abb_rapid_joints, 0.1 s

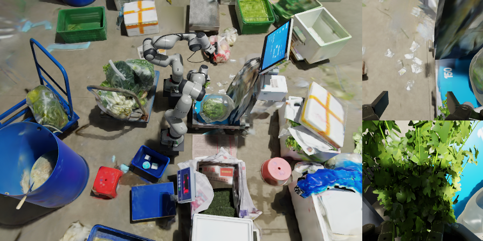R joints 35 22 31 -123 -10 133 15, 208 193 379, -10 -8 -99, 84 -54 -4, 44. L joints 4 -63 5 -163 3 125 8, 345 359 656, 43 2 -90, -2 -100 -3, 88. Camera 50 -1195 2413, 0 45 -89, 100 2 1
T_ROB_R: MoveAbsJ [35.2,21.6,31.0,-122.6,-10.0,133.2,14.7], vmax, fine, tool0;
T_ROB_R: g_MoveTo 44.3;
T_ROB_L: MoveAbsJ [4.0,-63.3,4.8,-163.1,3.0,124.9,8.1], vmax, fine, tool0;
T_ROB_L: g_MoveTo 87.8;

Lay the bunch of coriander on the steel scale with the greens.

T_ROB_R: MoveAbsJ [42.5,35.7,23.2,-112.0,-18.5,132.2,24.2], vmax, fine, tool0;
T_ROB_R: g_MoveTo 5.3;
